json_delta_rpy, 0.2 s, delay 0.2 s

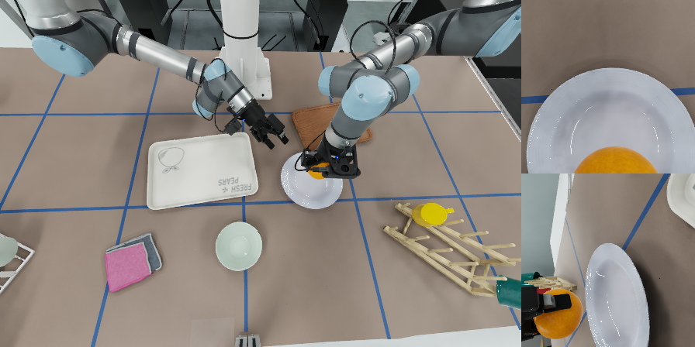R 428 117 101, 57 65 -50, -33 -38 -86, 88. L 528 232 114, 1 0 -100, -7 -100 0, 71. Camera 803 -1 704, -41 7 -91, 6 100 5

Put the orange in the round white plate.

{"left": {"position": {"x": -0.1, "y": 0.3, "z": -10.7}, "grip": 0.36}}
